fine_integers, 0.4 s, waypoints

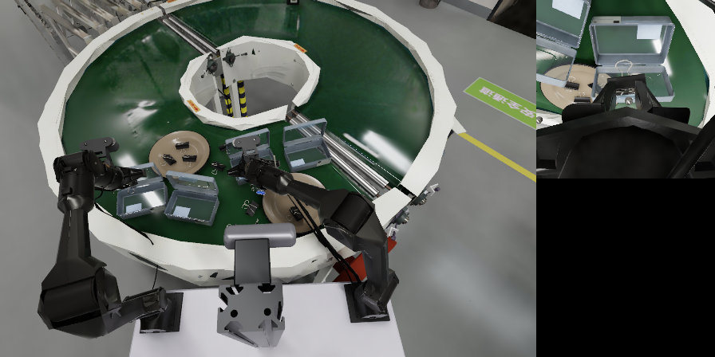R 411 17 109, 64 10 -77, -14 99 1, 19. L 305 378 209, 40 11 -91, -21 98 3, 20. Camera -128 -18 877, 54 -2 -84, -6 -100 -2
41136,1716,10868,-1685,24383,709,1933,30515,37827,20910,-2785,27080,1008,1978

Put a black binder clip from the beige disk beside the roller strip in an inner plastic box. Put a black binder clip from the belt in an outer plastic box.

42011,3856,11729,-2949,23226,1432,0,32521,36143,13991,-1649,27842,577,0
